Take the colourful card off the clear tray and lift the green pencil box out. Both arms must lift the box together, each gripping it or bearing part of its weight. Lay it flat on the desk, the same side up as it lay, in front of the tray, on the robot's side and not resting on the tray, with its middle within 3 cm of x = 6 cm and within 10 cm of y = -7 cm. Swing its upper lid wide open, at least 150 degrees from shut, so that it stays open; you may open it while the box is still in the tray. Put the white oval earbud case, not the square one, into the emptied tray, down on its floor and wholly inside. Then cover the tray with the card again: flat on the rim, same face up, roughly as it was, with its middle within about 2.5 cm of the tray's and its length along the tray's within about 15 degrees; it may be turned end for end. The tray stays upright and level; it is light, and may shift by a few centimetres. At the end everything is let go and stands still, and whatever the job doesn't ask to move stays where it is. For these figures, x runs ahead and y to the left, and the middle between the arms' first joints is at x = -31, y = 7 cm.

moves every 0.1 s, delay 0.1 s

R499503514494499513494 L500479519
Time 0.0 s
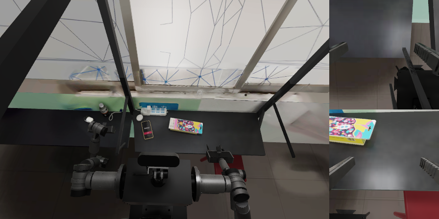C559 R599810357499563577600501500093e614788236 L400807378501595530600499500092e392790322

R499506528487499525494 L501460537501500500500
R499505532486498528491 L502452544
R500504534487498528493 L502451545502500500500
R500503534487499528491 L505452544503501500494
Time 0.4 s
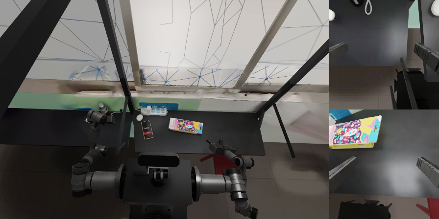C559 R598813368474571565593536498083e623795258 L400791393500595531600500499092e393777337

R499504533487499528494 L508454543502501500494
R499503533487498528491 L518456541502504499466
R498503532486498529493 L527457540502507499468
R497504531486499529491 L538469530500508500469e514460520
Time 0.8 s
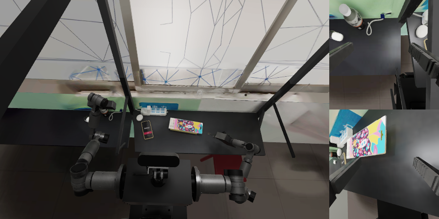C559 R598815382443565550570570488072e627795282 L405772411501594533600501495070e396758351

R496507528486499529493 L549480521499509500482e521470514
R491511522492499517500 L558491512498510500492
R488515519498499505500 L564499506497511500500
R485520513 L566502504496511500500
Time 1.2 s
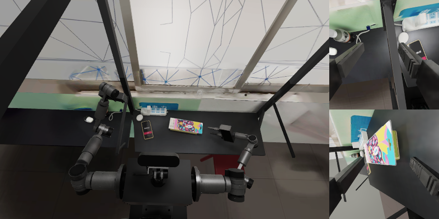C559 R596819392424551540545586477065e626793300 L427764419505595531598502480047e406745357

R483524509 L566503503496511499500
R489513505 L566508500497504495489
R497504501 L565513498498497492489
R499501500 L566517496498497491485
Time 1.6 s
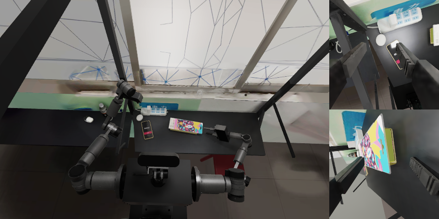C559 R591826395423551538545586477065e623794302 L455766420512596526596497471039e420740357

L565519495497497491489
L564520495497496491484
L564519495497495491488e534504487
L563520495497495491486e531503487
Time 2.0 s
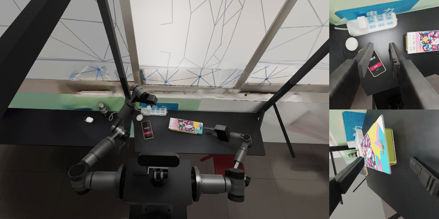C559 R591826395423551538545586477065e623794302 L482774419522594524596483477020e434741353

L563520494498496491490
L552527494498497492488
L542533495498497493492
L530538495498498496500
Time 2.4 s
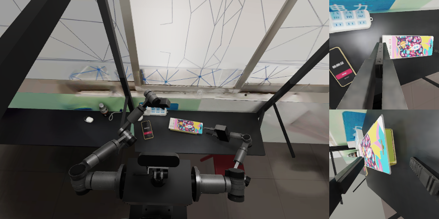C559 R591826395423551538545586477065e623794302 L506784417532592524594471483000e444743348

L521541494
L515545495e498517495
L511549495e495519496
L510550495
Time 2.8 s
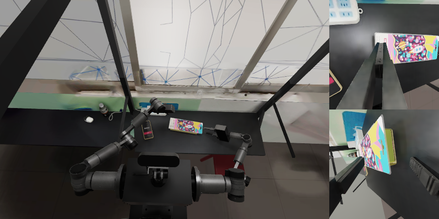C559 R591826395423551538545586477065e623794302 L514801416534591523594469484000e446749345

L510550494
L507528496
L503507497
L502500498
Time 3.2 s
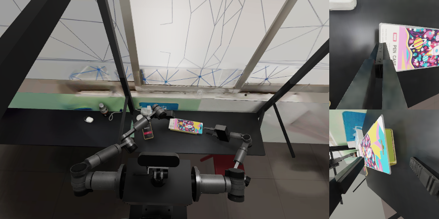C559 R591826395423551538545586477065e623794302 L516818415533592522594470486000e446754343

L502501498
L502501498
L502501498
L501501499
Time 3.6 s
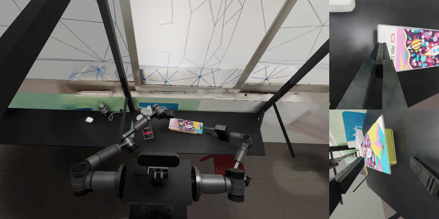C559 R591826395423551538545586477065e623794302 L516817415533591523594469485000e446754343

hold
hold
R495500503501500503513 L503505499
R490500506503500505513 L506509498500500499500
R488500507503500506506 L507509498500500498500
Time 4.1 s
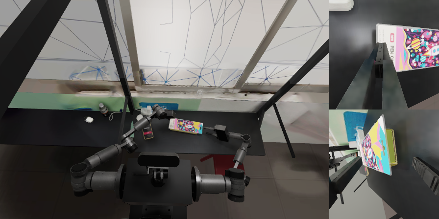C559 R590826395422549539544587478072e622794302 L517818415534591523594469485000e446754343

R488500507503500506500 L507510499
R488499508503500506500 L507510499500499498500
R490500506502500505500 L505506499e496500503
R490502505 L504507499e495498504
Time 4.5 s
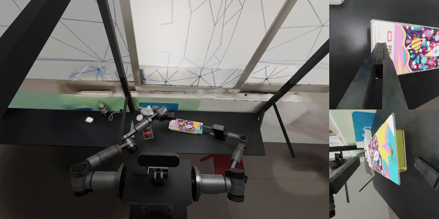C559 R585826399418539541535592482078e619794304 L521823414536590523593466486000e447755342

R489505505 L504508499499501499500
R489505506 L504507500
R490505505 L504506500500500498500
R490504505 L503506500e497503500
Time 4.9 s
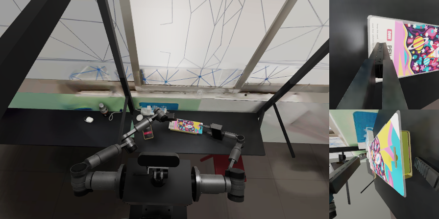C559 R580828402417537542533593483078e616795306 L522826414537590522593465486000e447754343

R489503505 L501507500
R491501504 L501505500
R494501503 L500505500
R497501501 L500504500
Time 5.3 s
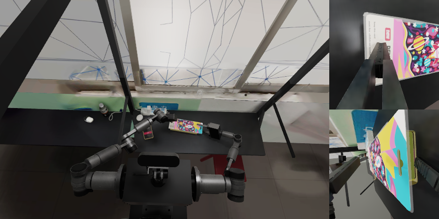C559 R577829404417537542533593483078e614795307 L523828414539590522592464486000e447754343

L501503500
L504502500500500498500
L507501499500500497500e496500502
L509501498499500497500
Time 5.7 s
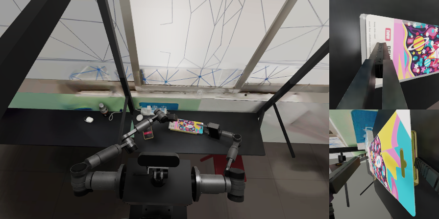C559 R576829404417537542533593483078e614795307 L525828414541588523591462485000e447754343

L510501499499499496500
L508500499500500497500
L506501498499500498500
L508500499499500497500
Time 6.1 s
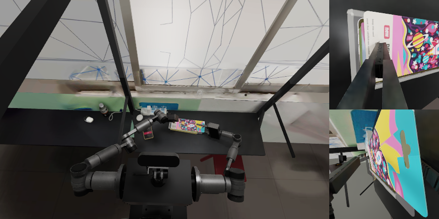C559 R576829404417538542534593483078e614795307 L528829414544587522590458486000e447753343

L508500499500500497500
L505500499
L504500499499500498500
L506500499
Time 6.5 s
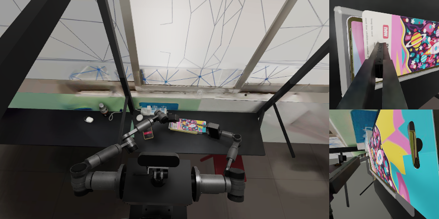C559 R576829404417538542534593483078e613795307 L531829413547586522588455486000e448752343

L506500499500500498500
L505499499e496501503
L503500498e496499503
L500496501
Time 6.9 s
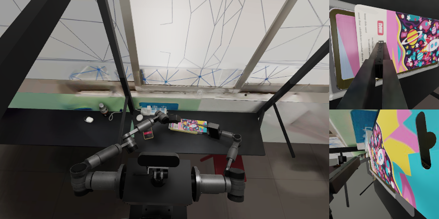C559 R576829404417538542534593483078e613795307 L534829411550584520587452486000e449751343

L499496501
L499497500
L500497500
L500498501
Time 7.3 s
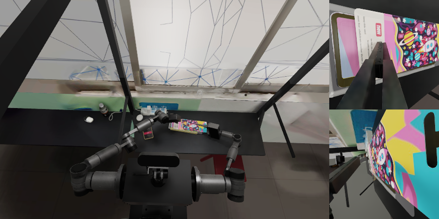C559 R576829404417538542534593483078e613795307 L534827412550584521587452486000e448751344

L499498501
L499498500
L499498500
L499498500
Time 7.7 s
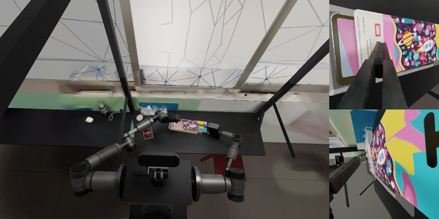C559 R576829404417538542534593483078e613795307 L534826412550584521587452486000e447751344

L499498500
L499498500e495498504
L499499501e495497505
L498499501
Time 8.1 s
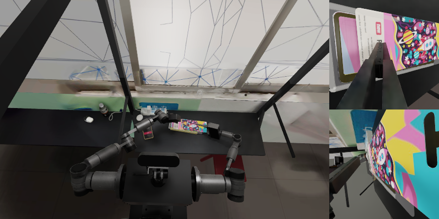C559 R576829404417538542534593483078e613795307 L533826411550584520587452486000e446751345

L499497501
L500498500
hold
hold
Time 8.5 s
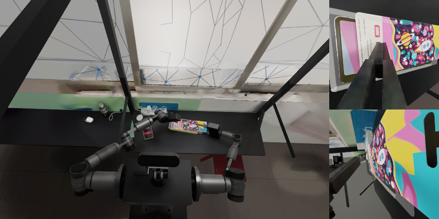C559 R576829404417538542534593483078e614795307 L534824412550584521587452486000e445751345

hold
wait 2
R506500501499500498481 L495498501500500501500
R512501501499500497481 L491497502500500503500
R515501501499500497489 L489497503500500504500
